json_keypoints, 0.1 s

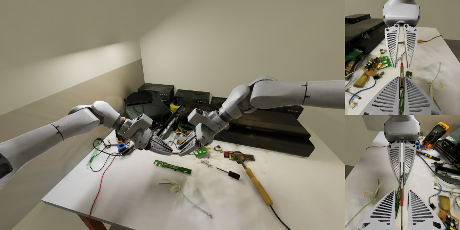R 327 -11 113, 3 61 -79, 100 -5 0, 31. L 329 42 103, -5 -81 -59, -100 6 0, 9. Base. Camera -115 28 586, 84 0 -54, 0 -100 0
{"right": {"points": [323.0, -84.3, 207.4, 301.3, -9.4, 112.6, 352.7, -12.2, 112.6]}, "left": {"points": [334.5, 139.6, 173.0, 314.0, 43.4, 102.7, 343.1, 41.6, 102.7]}, "base": [0.0, 0.0, 0.000]}

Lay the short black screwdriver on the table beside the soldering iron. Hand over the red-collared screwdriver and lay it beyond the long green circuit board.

{"right": {"points": [323.7, -81.4, 203.2, 302.2, -6.5, 108.4, 353.3, -9.4, 108.4]}, "left": {"points": [334.3, 139.6, 173.3, 318.5, 43.1, 103.0, 338.5, 41.9, 103.0]}, "base": [0.0, 0.1, -0.001]}
